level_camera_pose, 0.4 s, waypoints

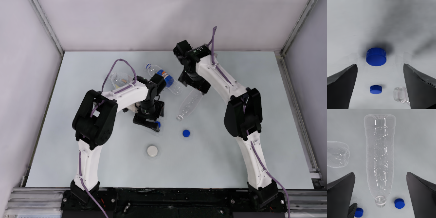R 122 842 614, 27 89 37, 83 -2 -55, 81. L -42 934 500, 0 100 1, 27 -1 96, 68. Camera 959, -1 86 52, 100 2 0
R531711403527589537583498445081 L489734375500600501527499596068

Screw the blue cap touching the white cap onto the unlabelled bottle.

R530711403527589537583498445080 L489737374498600499527502596068
